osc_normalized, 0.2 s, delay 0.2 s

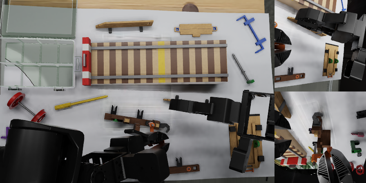R 299 -160 86, 13 76 -64, 11 63 77, 21. L 210 -116 118, 12 -72 -68, -99 -15 -1, 10. Camera 295 -1 699, 7 -10 -99, -1 -100 9

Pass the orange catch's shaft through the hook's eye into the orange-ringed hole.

[0.000, 0.000, 0.000, 0.000, 0.000, 0.000, 0.54, -0.007, -0.010, -0.038, 0.007, 0.008, 0.010, 1.00]
